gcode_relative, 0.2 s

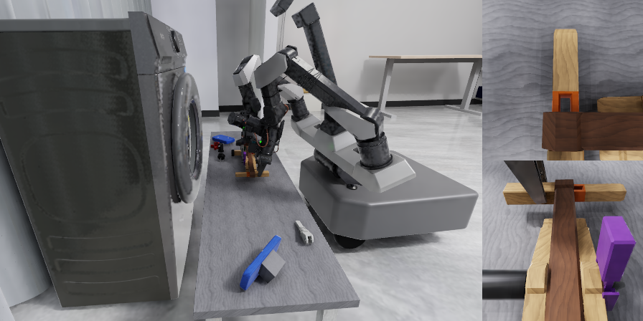R 273 -60 335, 6 60 -80, 100 -9 1, 43. L 257 89 335, 24 -9 -97, -8 -99 7, 19. Camera 451 1023 770, -12 -92 -37, -99 13 -1

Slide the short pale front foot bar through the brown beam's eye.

T1 G91 G1 X0.5 Y-0.2 Z-0.1 A0.0 B-0.1 C-0.2 S0.0
T2 G91 G1 X-1.2 Y0.1 Z-0.2 A0.3 B0.1 C-0.2 S38.3
